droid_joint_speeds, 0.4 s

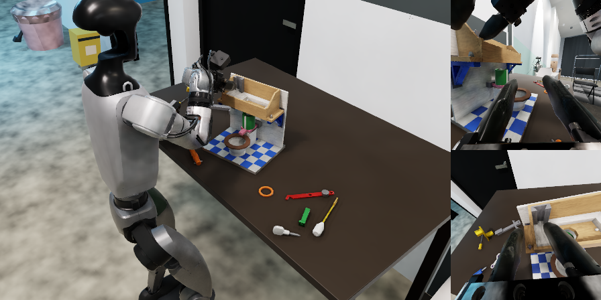R joints -52 13 17 -7 60 69 -68, 358 65 205, 83 25 -49, 28 -96 -1, 34. L joints -6 35 -45 18 -43 -51 -28, 253 30 116, 58 -75 32, -81 -58 9, 40. Camera -293 -829 783, 47 65 -60, 81 -58 0

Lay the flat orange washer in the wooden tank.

[0.02, 0.02, -0.02, -0.13, 0.29, 0.08, -0.33, 0.53, 0.00, 0.00, 0.00, 0.00, 0.00, 0.00, 0.00, 0.44]
